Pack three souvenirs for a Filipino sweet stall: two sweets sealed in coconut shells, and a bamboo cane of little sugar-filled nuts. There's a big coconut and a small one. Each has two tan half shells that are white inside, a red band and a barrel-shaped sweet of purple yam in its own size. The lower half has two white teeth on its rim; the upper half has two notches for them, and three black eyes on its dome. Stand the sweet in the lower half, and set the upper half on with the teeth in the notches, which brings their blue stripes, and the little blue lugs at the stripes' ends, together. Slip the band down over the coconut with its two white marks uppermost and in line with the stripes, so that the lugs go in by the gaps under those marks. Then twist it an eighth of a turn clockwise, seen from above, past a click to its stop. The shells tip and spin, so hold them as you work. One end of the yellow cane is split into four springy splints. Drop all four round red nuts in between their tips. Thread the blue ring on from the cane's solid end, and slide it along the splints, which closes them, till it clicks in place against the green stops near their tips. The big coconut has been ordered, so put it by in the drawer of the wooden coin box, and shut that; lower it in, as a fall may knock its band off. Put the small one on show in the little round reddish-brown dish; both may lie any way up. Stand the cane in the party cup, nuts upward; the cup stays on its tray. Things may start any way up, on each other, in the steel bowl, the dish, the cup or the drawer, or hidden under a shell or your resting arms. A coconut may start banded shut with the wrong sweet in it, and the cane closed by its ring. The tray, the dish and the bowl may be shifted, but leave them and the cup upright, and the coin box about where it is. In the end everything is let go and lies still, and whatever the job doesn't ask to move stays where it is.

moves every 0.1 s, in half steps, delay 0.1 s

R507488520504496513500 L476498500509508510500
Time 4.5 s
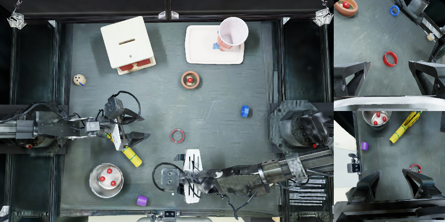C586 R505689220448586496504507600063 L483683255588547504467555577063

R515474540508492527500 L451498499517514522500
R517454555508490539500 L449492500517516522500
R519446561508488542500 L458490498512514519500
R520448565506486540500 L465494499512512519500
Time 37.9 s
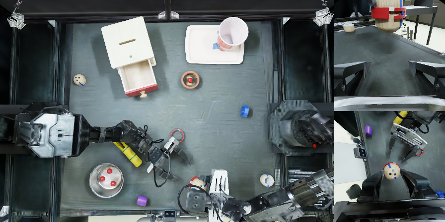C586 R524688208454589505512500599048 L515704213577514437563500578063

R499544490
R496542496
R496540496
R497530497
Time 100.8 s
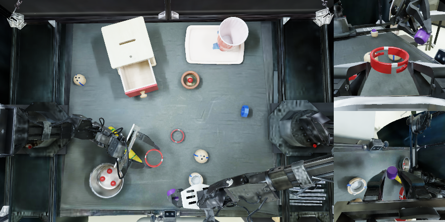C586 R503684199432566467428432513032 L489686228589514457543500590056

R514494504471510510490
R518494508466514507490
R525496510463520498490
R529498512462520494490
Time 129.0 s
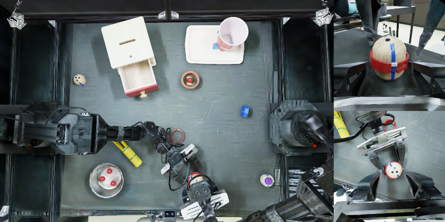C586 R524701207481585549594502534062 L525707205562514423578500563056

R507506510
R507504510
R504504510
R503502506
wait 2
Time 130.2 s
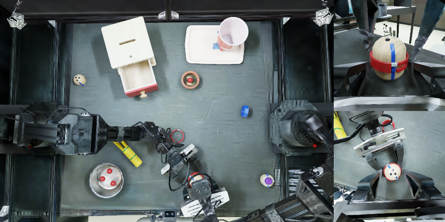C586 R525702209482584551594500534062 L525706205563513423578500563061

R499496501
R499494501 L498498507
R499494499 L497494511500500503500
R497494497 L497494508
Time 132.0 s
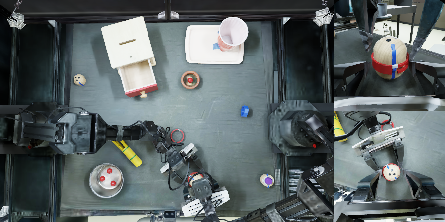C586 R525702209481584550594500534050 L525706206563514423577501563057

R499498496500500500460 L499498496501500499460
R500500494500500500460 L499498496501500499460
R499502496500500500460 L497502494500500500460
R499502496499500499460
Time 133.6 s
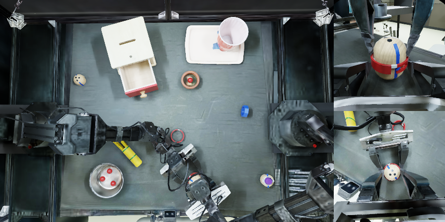C586 R524702208467585542580501560047 L524706205563514423577500563057

R503504500501468499490 L501506501
R504506502501484499490 L501506501
R504506502501494499490 L501504504
R504506502 L500506503
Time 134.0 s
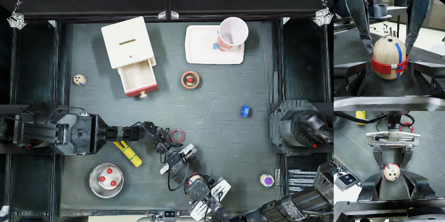C586 R524702208463585538572501569047 L525706205563513423577501563057

R501504501
R504504502
R503506503
R503506503 L500504503
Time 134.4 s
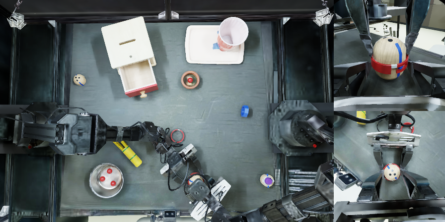C586 R524702208462585537571501570047 L525706205563513423577501563057

R503504503
R501504501
R503504500 L500504500
R503504500
R501504501
R503504500
R501502501500486500490 L500498500
R503500500503470500490 L500498500
R501500499501462501490
R500500497500460500490
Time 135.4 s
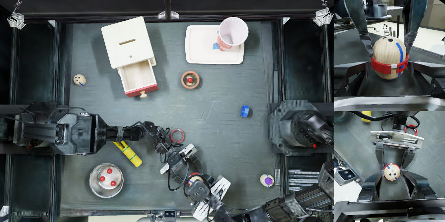C586 R524702208456584532559500580047 L525706205563513423577500563057

R500500497500462500490 L501496501
R500500497500462500490
R500500497499460501490 L500496500
R500498497499460501490 L499496499
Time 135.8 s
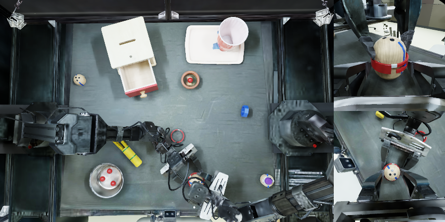C586 R523701209450584520538500592047 L525706205563513424577501564057

R501500499500474500490 L499496499
R503500497500488500490 L499496499
R503500497 L497496497
L497498497
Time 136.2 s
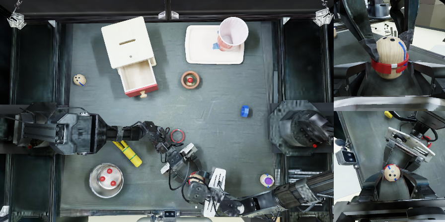C586 R523701209448584514528501596046 L525706206563513424577501564057

L497498497
R503500497 L496498496
L496498498
L495498494
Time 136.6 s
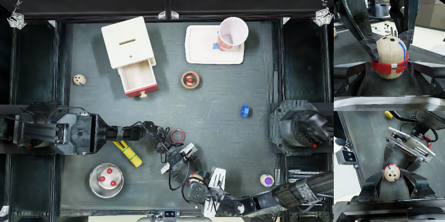C586 R523701209448584514527501596046 L525706206563514424577501564057

R502500496
L497500497
R503500497 L497500497
L497498497
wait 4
L499498499500502500514
L497500497500502500506
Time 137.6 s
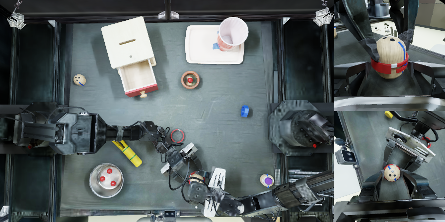C586 R523701209448584515527500596046 L525706206563514424577501564057

L499500499500500500505
L506496500
L507492499
L507494502
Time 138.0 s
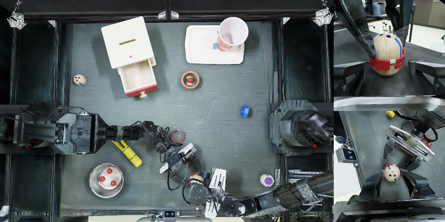C586 R524701208448584514526500597046 L524707206562515423578500563062

L495490515
L484484527
L468476548
L461470564500494500500
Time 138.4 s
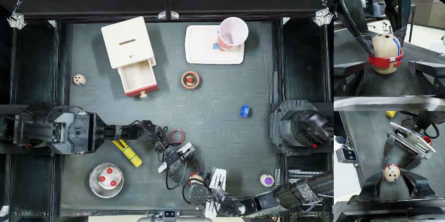C586 R524701208448584514526500597046 L521705208562515423578501563062

L467476556
R499492501 L465478542508482500500
R499486501 L459476529515472502500
R492462512500504500490 L451472523520464504500
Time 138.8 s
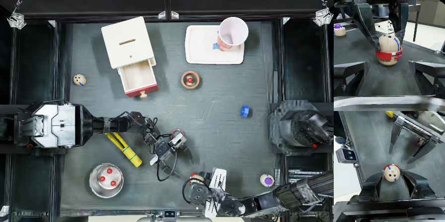C586 R524701209449585514527500596046 L514701216569518430571497570062

R485442522499506501490 L445476517524464506500
R469434541498512504490 L447480515522468507500
R459436556497516505490 L452484516519472507500
R454440565498520504490 L455490516518474508500
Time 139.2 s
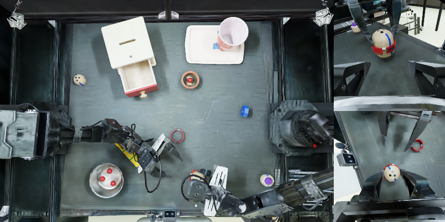C586 R522695215451585518533499595046 L506695218581528448557487581062

R465454545498512504490 L468496512511482506500
R465454542498512504490 L464496514512482508500
R461448546497512505490 L455492516515480511500
R455442561497516505490 L448486517518478511500
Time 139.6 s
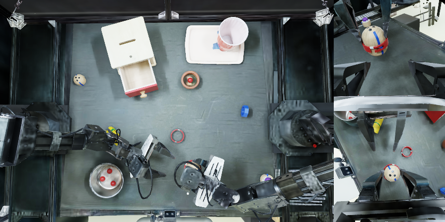C586 R518689223453586522541499591046 L499692221586534461547480586062

R463452546498512507490 L461494511511486509500
R465452545500512506490 L455498513506486513500
R462446547500514506490 L445494522506484519500
R457442563500518506490 L434486522506482522500
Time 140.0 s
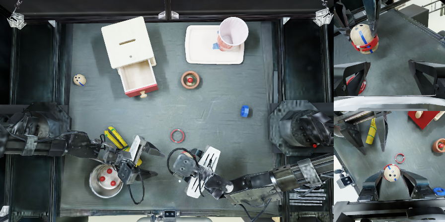C586 R513684232455586526549499587046 L491688223587541472540476589062

R466456549500512506490 L453496513505488517500
R466458549498512504490 L451502511499492520500
R462454550500512503490 L444502518494492524500
R455446564498518504490 L434496519494492527500
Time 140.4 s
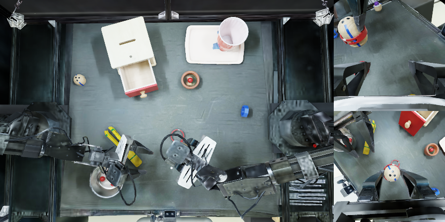C586 R508677241457586529556500583046 L482684226584550478536480591062

R466460549501512504490 L454504512496494520500
R467466551500514503490 L452508506493496522500
R460464554500514503490 L441510509491498529500
R454462568503516503490 L431506513490498533500
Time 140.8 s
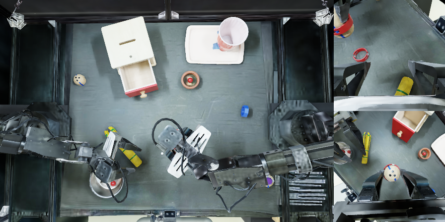C586 R503673249460586533563500577046 L472682227578558477537488592062

R453466580503520503490 L428508519494494535500
R453472580501520504490 L429512523502494536500
R455474578500520503490 L429514526509498535500
R453480577500520503490 L432512526509498535500
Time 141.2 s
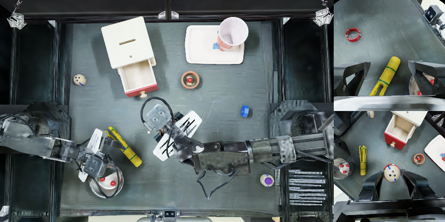C586 R497670262465586538573500568046 L459680229566571476536499593062

R453486580501520504490 L436510522509496535500
R453488580501520504490 L441506524509494535500
R467488556501512504490 L467502514507496523500
R467488556501512504490 L470500511509498522500
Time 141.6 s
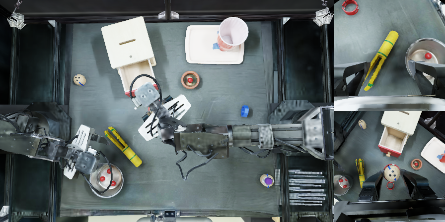C586 R491671274470586541581500559046 L448681233553582480533501594062

R460488563503516503490 L465500512511496525500
R455490575503518503490 L455498513513496529500
R468484563503514503490 L471500510510496520500
R468482563503514506490 L491500505507498510500
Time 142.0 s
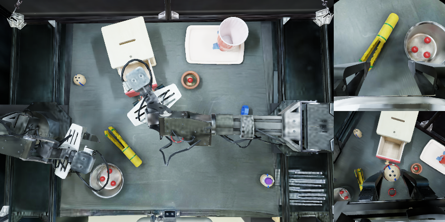C586 R485672284475586544586499551046 L440681235543589485532501595062

R461484564503516506490 L504502502505498506500
R459486569501516504490 L508500500
R470484559501514504490 L508502500
R474482552503512506490 L511502501
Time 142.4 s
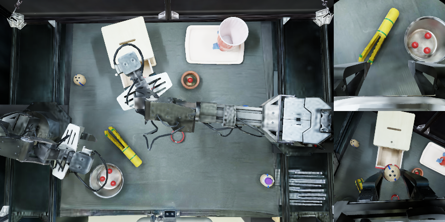C586 R480673293480587546590499543046 L440680235542590486531500595062

R478480544504510504490 L507504502
R479478543504508504490 L504502502
R482478537503506506490
R485476535503506506490
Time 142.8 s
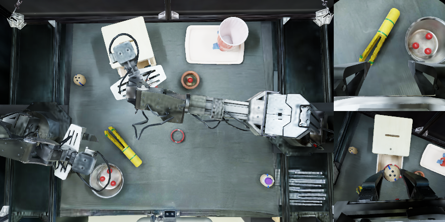C586 R476674298482586547593499538046 L440681235540591487531500595062

R487476530504504504490
R489476526504504504490
R489474526503504506490
R489476526504504504490
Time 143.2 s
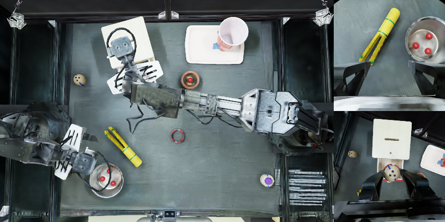C586 R475675301484587547594499535046 L441681235540591487531500595062

R490476525504504504490
R493474519503502506490
R496472517503500506490
R498472513503500506490
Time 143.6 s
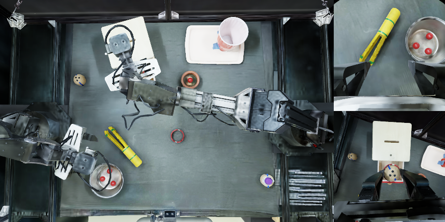C586 R474675303485587547594499533046 L441681235540591487531500595062

R496474514504500504490
R495474510504500504490
R498474510504500504490
R498480510
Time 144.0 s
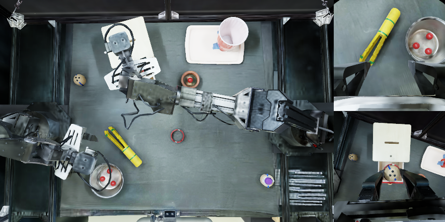C586 R474674304484586548594499533046 L441681235540591487531500595062

R498482507
R500484506
R501490501
R500492500
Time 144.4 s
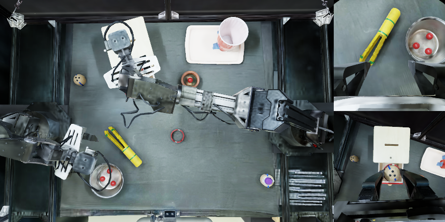C586 R473673305483586549594499533046 L441681235540591487531500595062

R500494497
R501494499
R501494499
R500494497
R500498500
hold
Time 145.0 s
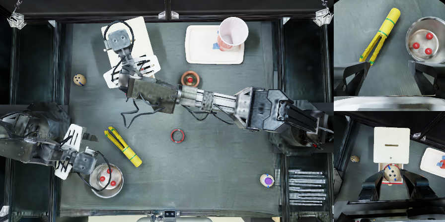C586 R474672305483586549594500533046 L441681235540591487531500595062

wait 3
R526496487500492500490 L514500509494496487500
R553492472500486500490 L529500520490488474500
R542492475500488503490 L520508520493488480500
R548500470500488500490 L516512518495490480500
R559508461499484499490 L520514520495490480500
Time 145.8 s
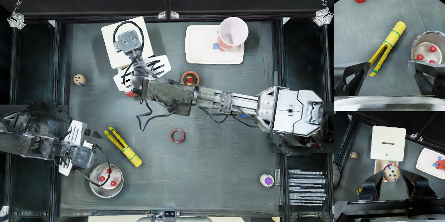C586 R482669302479585548592500539046 L446680238554583486525500597062

R561504457500480500490 L523512523494488478500
R559504450500476500490 L528514531494486476500
R563510444500470497490 L536512535495484470500
R545516454499476496490 L527512527496488477500
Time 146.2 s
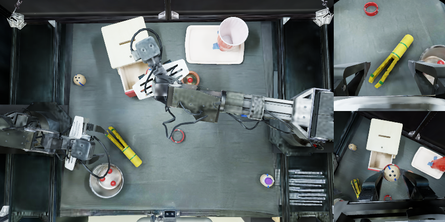C586 R493666296472584546586501551046 L452680242569572488517500599062

R539518454499474496490 L532514530497486476500
R541520450499468496490 L542516538496484471500
R537520443500460497490 L554518548498482467500
R530522441499458499490 L558516553499480466500
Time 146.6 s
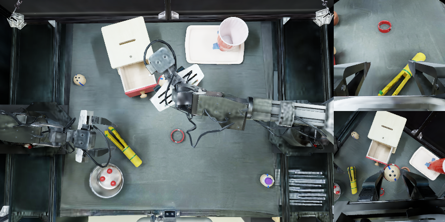C586 R501665289464584540575501566046 L461681249581558493507501600062

R518524457497472497490 L538514536501486477500
R518526460499474496490 L537514539498484477500
R521528454499470496490 L544516544497484476500
R517526458499472496490 L539514538500488479500
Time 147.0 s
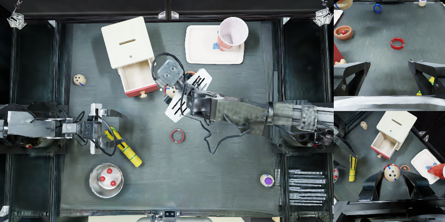C586 R505665283456584533561501579046 L470681256590543502498500600062

R514528458499472496490 L540512539501488477500
R511532455499468496490 L549510542502488472500
R508532461497474494490 L543506536501490475500
R486546464496472496490 L546502539503490470500
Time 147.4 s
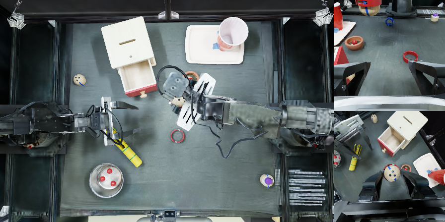C586 R507665277451583526546500589046 L478683263595529509491500600062

R469560469497470494490 L549502540503490468500
R470560476497476494490 L538500530503492473500
R467562484496484493490 L517496517501496486500
R467560490496488493490 L504496504
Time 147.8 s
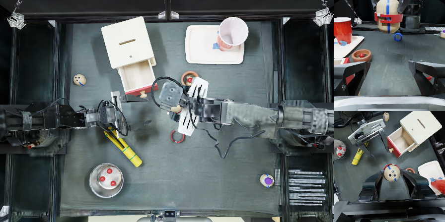C586 R503669273447583518532500595046 L486684269598514513487500599062

R465558491497490494490
R466546495497492497490 L496500498
R472542496497492497490 L496498501
R475540496496494496490 L496498498
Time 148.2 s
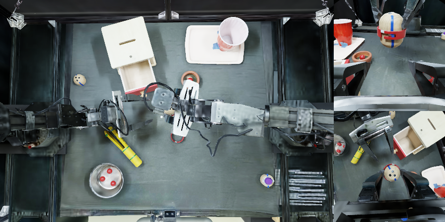C586 R499674272446583515525499597046 L486684269598514513486500599062

R477538499496496496490 L494500500
R479536497496496496490 L494500500
R480538499499496496490 L496500501
R480534499 L494502500
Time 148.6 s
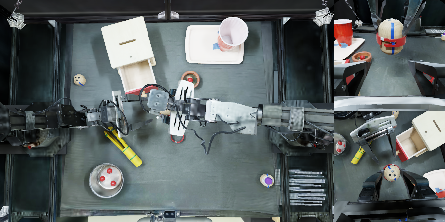C586 R496676272446583513522499598046 L486683269598514513486500599062

R485532498 L496500498
R487530498
R492526500
R493528498
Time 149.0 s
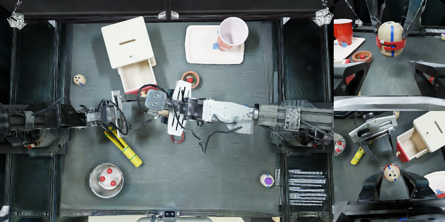C586 R495677272446583513522499598046 L485683269598514513486500599062

R493526498
R493526495
R496520498
R497512500
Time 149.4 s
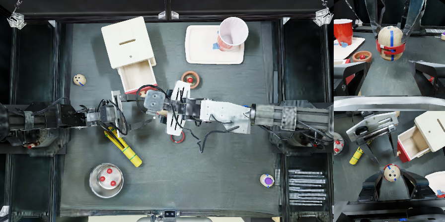C586 R495679272447584512522499598046 L485683269598514513486500599062

R497504497
hold
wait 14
L511500498
L523498496501502499500
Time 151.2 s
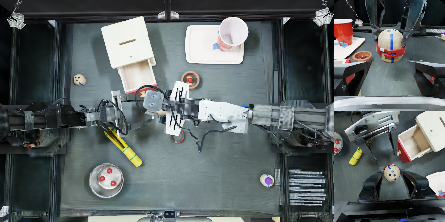C586 R494680272448584512522500598046 L485684269598514514486500599062

L536500498
L542500502
L539502505
L537502505
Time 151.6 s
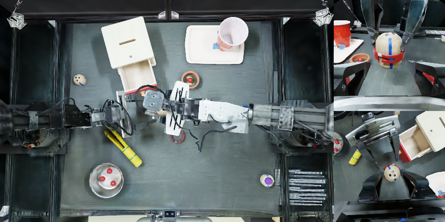C586 R494680272448584512522500598046 L491683269598514513487500599062

L531504505
L522502504
L520502504
L522500504
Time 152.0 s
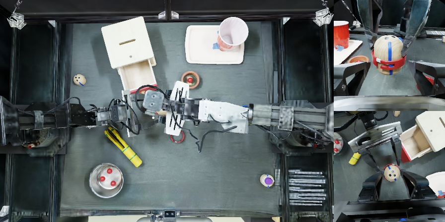C586 R494680272448584512522500598046 L494683269598514513487500599062

L525500504
L524502506
L521502505
L515502505
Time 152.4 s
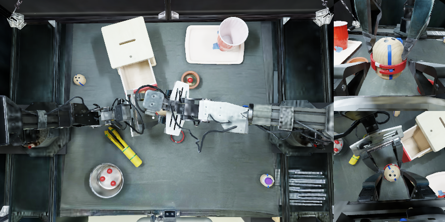C586 R494680272448584512522500598046 L497683269598514513487500599062

L511500503
L508500503
L508502503
L510498505
L507500505
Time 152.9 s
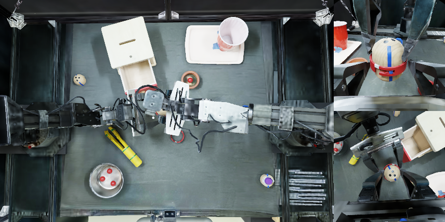C586 R494680272448584512522500598046 L498683269598514513487500599062

L504500502
hold
L503500503
hold
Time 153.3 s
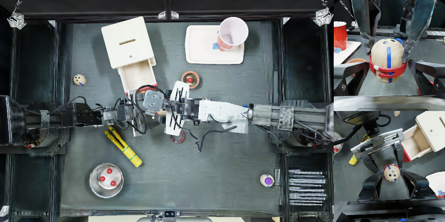C586 R494680272448584512522500598046 L498683269598514512487500599062

hold
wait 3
L500500500500500500460
L500500500500500500460
L500500500500500500460
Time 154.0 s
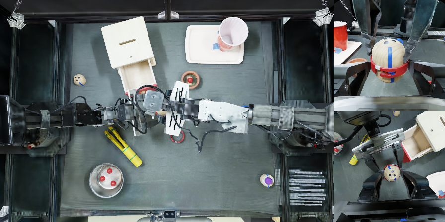C586 R494680272448584512522500598046 L498684270598514513487500599057

L500498500500500500460
L500498500499500499460
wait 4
R500500500500492500490
R500500500500482500490
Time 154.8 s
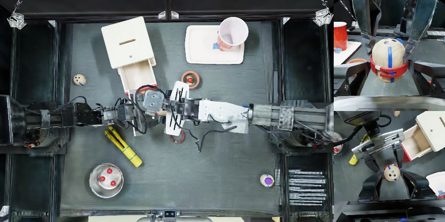C586 R494680272448584511520499598046 L498684270598513512487500599057

R500500500497478500490
R500502500497480500490
R500502500497482500490
R500500500499484501490
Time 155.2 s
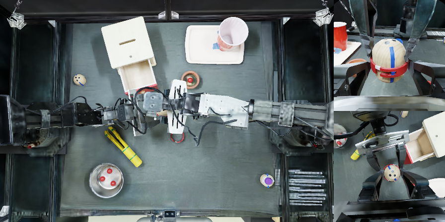C586 R494680272447585503507500600046 L498683270598513513487500599057

R501502499500488500490
R500502497500488500490 L499502496
R502502496501490499490 L500502494
R500502494501492499490 L500502497
